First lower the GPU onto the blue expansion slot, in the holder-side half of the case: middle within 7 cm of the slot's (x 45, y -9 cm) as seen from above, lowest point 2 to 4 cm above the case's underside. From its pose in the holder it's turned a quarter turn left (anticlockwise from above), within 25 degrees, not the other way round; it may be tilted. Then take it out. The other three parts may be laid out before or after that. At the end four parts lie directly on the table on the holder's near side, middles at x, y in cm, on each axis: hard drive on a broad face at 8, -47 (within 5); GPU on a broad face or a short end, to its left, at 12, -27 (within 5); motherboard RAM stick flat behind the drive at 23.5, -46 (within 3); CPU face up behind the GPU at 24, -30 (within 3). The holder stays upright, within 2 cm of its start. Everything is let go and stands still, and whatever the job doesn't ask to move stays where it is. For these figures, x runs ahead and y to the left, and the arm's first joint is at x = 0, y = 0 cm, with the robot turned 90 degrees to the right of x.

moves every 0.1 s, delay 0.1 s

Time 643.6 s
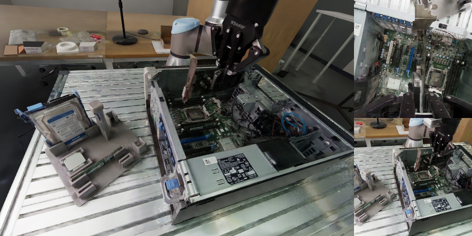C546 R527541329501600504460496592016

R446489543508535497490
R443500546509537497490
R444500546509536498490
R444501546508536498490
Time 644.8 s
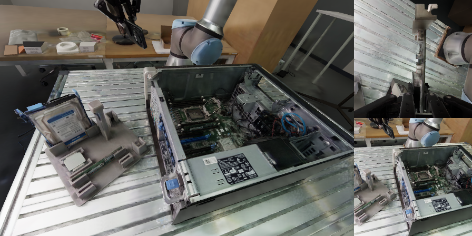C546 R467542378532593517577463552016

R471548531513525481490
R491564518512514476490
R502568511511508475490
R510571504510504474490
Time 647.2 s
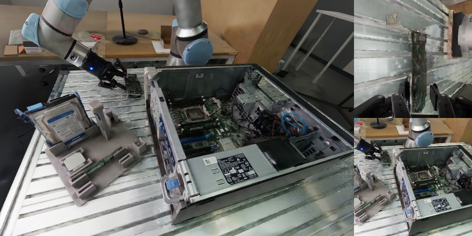C546 R458597385570568521565427520042

R479462494499500504500
R484459495
R488467496
R494483497
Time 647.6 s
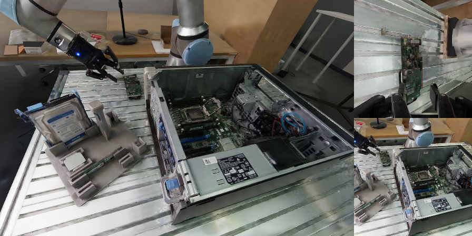C546 R452584384568570521567429521042

R497492498
hold
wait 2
R502488497502507503500
R506476495503512506500
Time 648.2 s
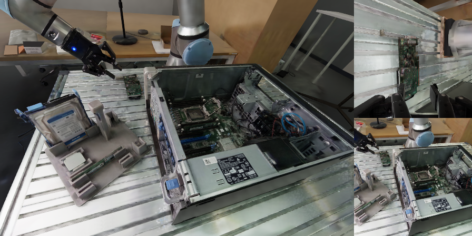C546 R452580383567572519570430517042

R514456491506523512500
R520445488508529515500
R530440481510536518500
R537444476510537519500
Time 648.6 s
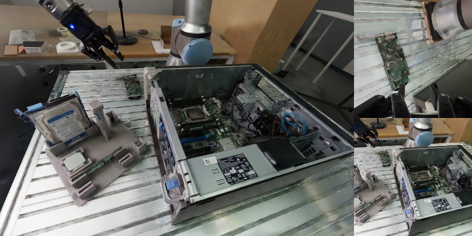C546 R458563379558581506581443487042

R548457470510536518500
R554467466509534517500
R560483463508530515493
R562491462507527514493
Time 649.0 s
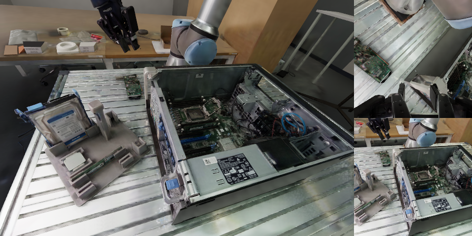C546 R476550366538592494577465446041

R563499462507524512491
R562500462506523512500
R563501462507523512494
R563501462507523512500
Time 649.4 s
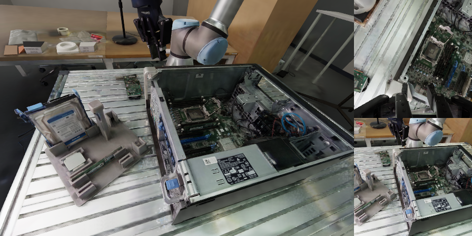C546 R499549352521598493561482423032

R563504462507523512494
R561505461506523512500
R556520465505520510495
R551534469505517509500
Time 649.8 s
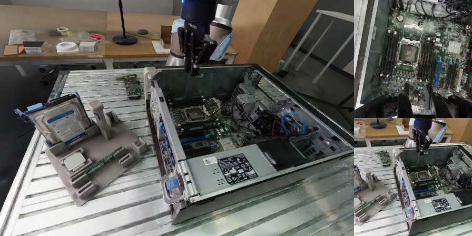C546 R522552338505600497538496408026

R536554479503510505500
R526563486502506503500
R512556494
R509543496
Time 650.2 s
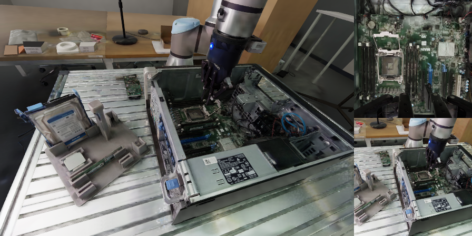C546 R533572332500600500529500404024

R503522499
R502511500
hold
hold
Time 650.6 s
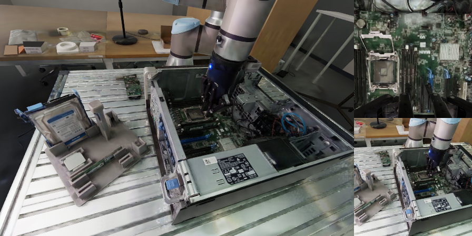C546 R533578332500600500529500404024

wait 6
R500511500
R500522500
R500533501
R500534501
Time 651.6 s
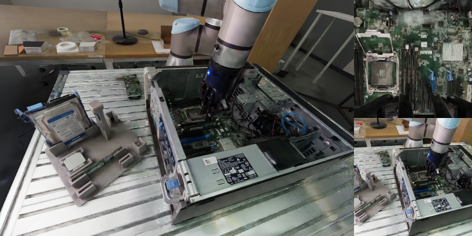C546 R533584332500600500529500404024

R499531500
R499525500
R499513500
R500505500
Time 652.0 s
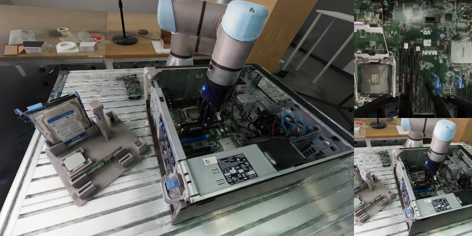C546 R533594332500600500529500404024

hold
hold
R499500499500500500476
R499501499500500500476
